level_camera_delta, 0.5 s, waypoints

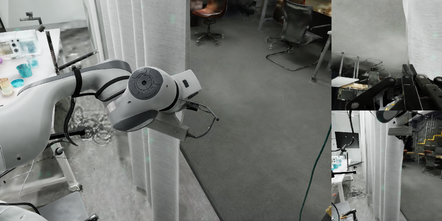R 62 485 637, 30 68 67, -91 -2 42, 3. Camera 1027, 0 62 78, 100 0 0

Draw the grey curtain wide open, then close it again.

R530497421503499496497
